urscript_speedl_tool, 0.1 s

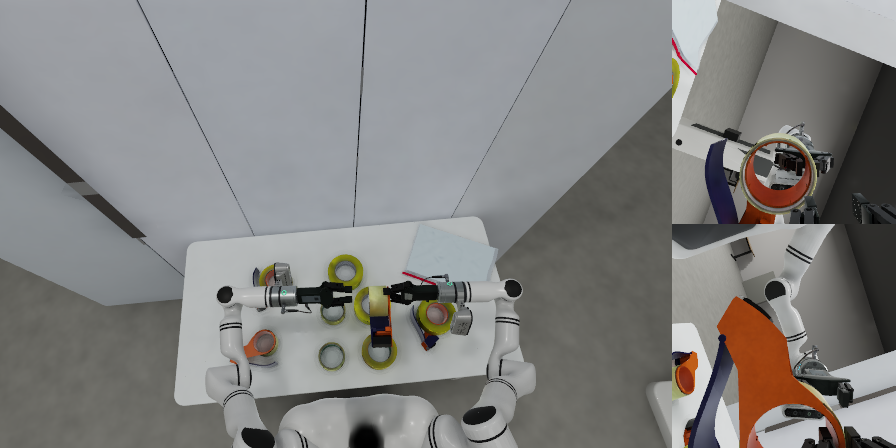R 122 1028 296, -100 6 1, -5 -95 30, 10. L 15 1018 291, 100 -2 1, -2 -92 40, 30. Camera 1397, -1 90 45, 100 2 0

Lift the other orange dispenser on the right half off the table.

speedl(in_tool([-0.003, -0.008, -0.010, 0.01, 0.01, -0.03]), a=5) # right
rq_move(255) # right
speedl(in_tool([0.000, 0.000, 0.000, 0.00, 0.00, 0.00]), a=5) # left
rq_move(131) # left
